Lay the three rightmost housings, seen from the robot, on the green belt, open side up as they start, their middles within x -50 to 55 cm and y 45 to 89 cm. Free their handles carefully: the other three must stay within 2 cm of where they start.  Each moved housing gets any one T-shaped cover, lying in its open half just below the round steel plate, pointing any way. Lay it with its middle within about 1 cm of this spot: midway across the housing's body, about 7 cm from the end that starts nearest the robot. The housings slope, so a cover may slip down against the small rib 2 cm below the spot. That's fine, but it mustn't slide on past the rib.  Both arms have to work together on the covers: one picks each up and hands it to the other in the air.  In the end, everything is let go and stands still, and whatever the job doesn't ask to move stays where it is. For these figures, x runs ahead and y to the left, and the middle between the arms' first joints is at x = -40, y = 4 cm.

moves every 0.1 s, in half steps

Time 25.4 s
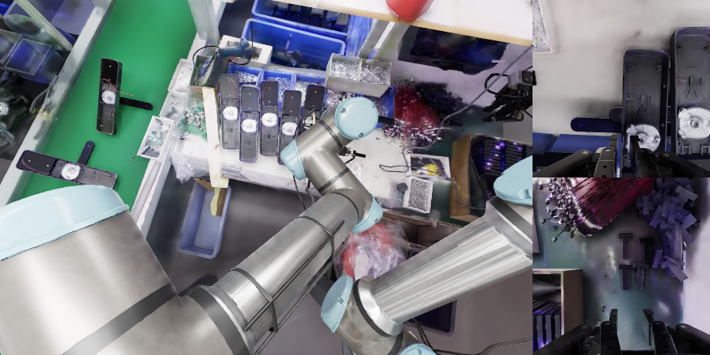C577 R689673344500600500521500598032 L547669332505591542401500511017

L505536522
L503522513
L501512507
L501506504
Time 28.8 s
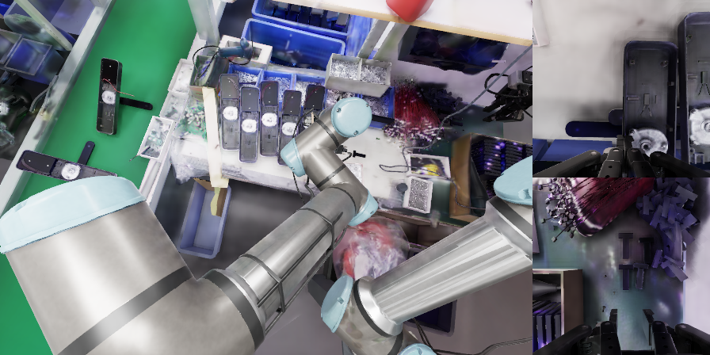C577 R689673344500600500521500598032 L547674335505591541401500513003

hold
L500490500
L500480500
L503460500
L506440500
L507442502
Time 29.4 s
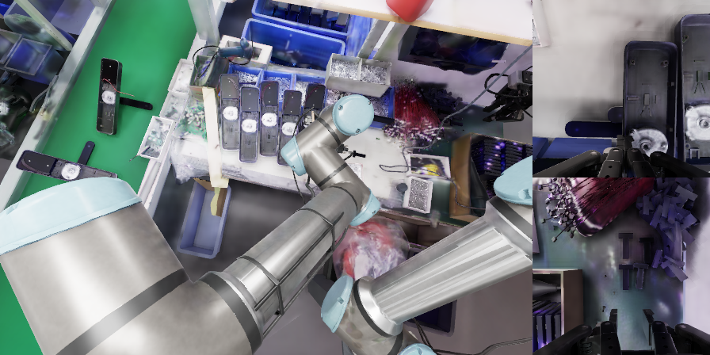C577 R689673344500600500521500598032 L547672335505591541401499513003

L507454502
L506470500
L506480500
L504486502
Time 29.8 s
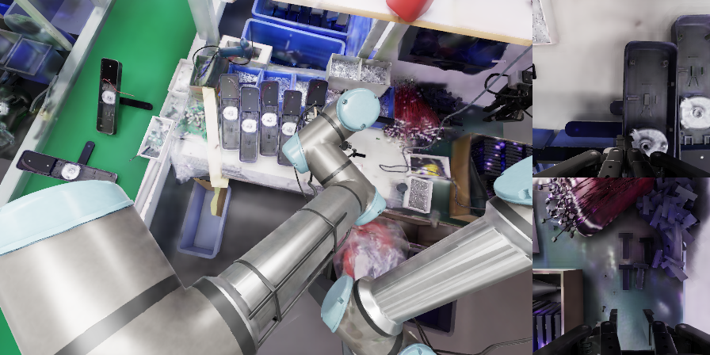C577 R689673344500600500521500598032 L547668335505591541401499513003

L503492500
L501498502
hold
L500504500
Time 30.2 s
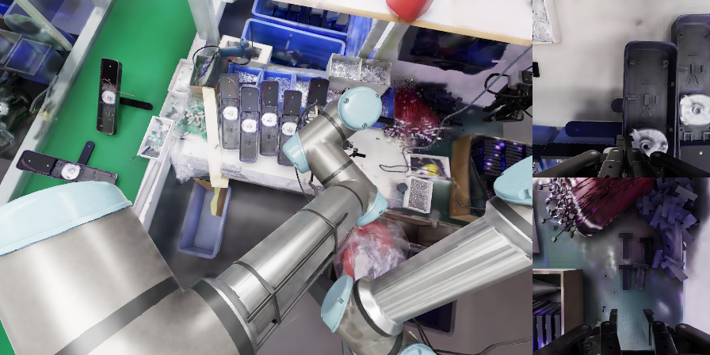C577 R689673344500600500521500598032 L548666335505591542401500513003

L500506500
L500480497
L499454493
L483410480498496501497
L470370471500494500497
L422382448500484500497
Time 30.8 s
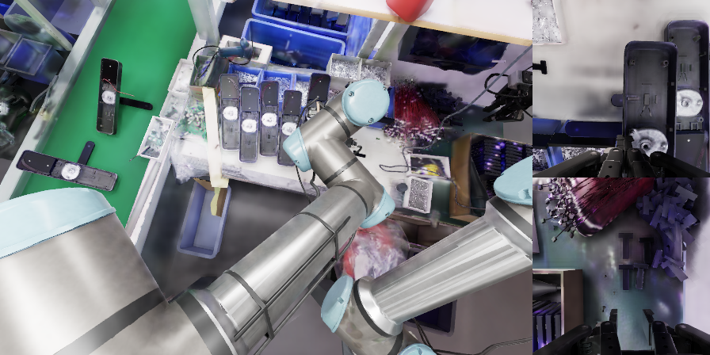C577 R689673344500600500521500598032 L547660334505591542401500512003

L378404430500474500497
L337440416498468501497
L312466408498462501497
L296480405498460501497
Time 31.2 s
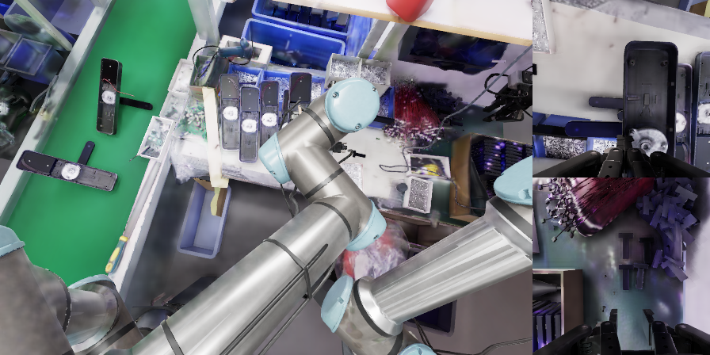C577 R689673344500600500521500598032 L530648324500591542400500500003

L289490403498458501497
L285494401500458500497
L285496401500456500497
L284496403500456500497
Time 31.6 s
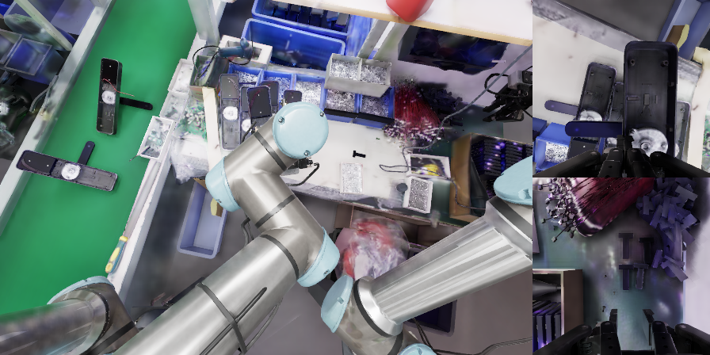C577 R689673344500600500521500598032 L505646313493591541402500482003

L284498403498456501497
L284498406498456501497
L282500407498456501497
L282502410498454501497
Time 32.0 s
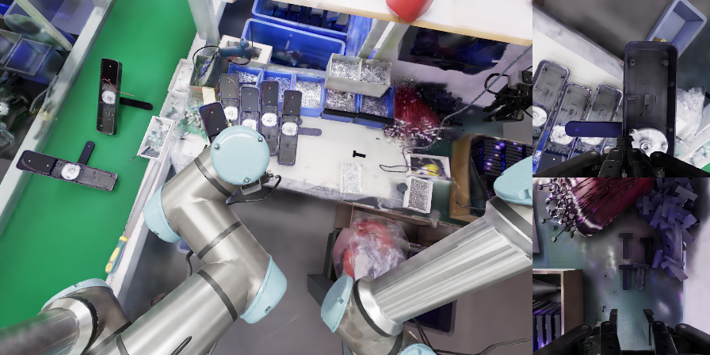C577 R689673344500600500521500598032 L482645303486591539406500467003

L280502411498454501497
L279504415498454501497
L278504418498454501497
L277506419500452500497
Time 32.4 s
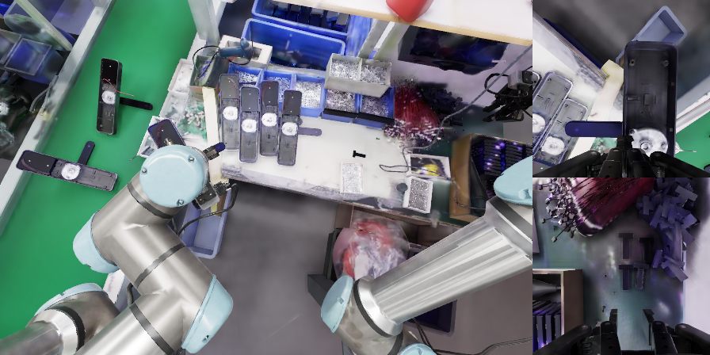C577 R689673344500600500521500598032 L453645292478591535415500447003

L277506422500452500497
L278508424500450500497
L276508425498450501497
L276508425498450501497
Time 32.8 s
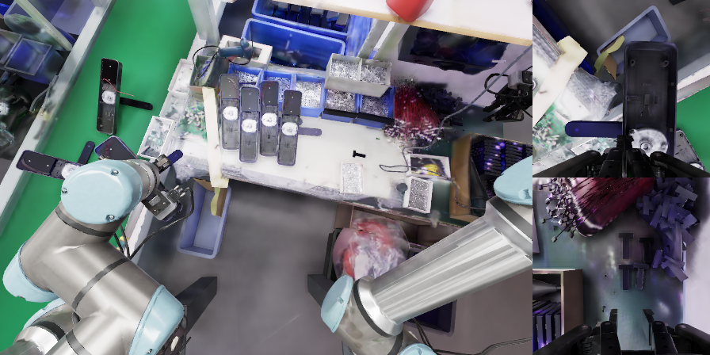C577 R689673344500600500521500598032 L426646283472591530428501431003

L276508425498450501497
L276508425498450501497
L278508426498452501497
L278508426498452501497
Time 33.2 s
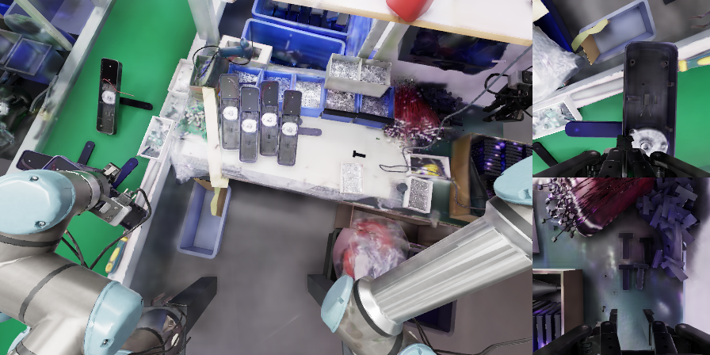C577 R689673344500600500521500598032 L399646275466591524444500417003

L278508426498452501497
L278508426500452500497
L279510425500450500497
L287526429500454500497
